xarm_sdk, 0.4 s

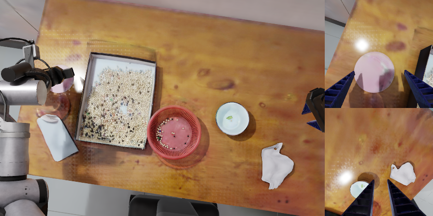R 374 -339 194, 4 -8 -100, -87 -50 0, 28. L 475 469 56, 50 7 -86, 29 -95 9, 103. Camera 221 70 1002, 17 2 -98, 10 -100 0
right.set_servo_cartesian([374.1, -339.2, 194.4, 179.8, -5.1, -60.0])
right.set_gripper_position(234)
left.set_servo_cartesian([474.8, 469.0, 55.7, 174.1, -29.6, 19.7])
left.set_gripper_position(844)

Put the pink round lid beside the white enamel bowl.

right.set_servo_cartesian([373.8, -339.1, 194.2, 179.8, -5.0, -60.1])
right.set_gripper_position(239)
left.set_servo_cartesian([469.8, 481.4, 27.2, 180.1, -28.1, 15.1])
left.set_gripper_position(847)
